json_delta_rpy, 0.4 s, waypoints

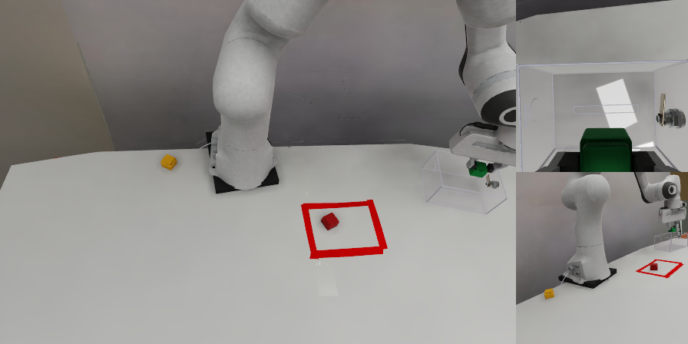R 554 -178 130, 0 0 -100, 91 -42 0, 31. Camera -115 -508 728, 17 56 -81, 97 -22 6

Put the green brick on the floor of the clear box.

{"arm": {"position": {"x": 2.8, "y": 4.1, "z": 0.0}, "rotation": {"roll": 0.4, "pitch": 0.1, "yaw": 0.9}, "grip": 0.33}}
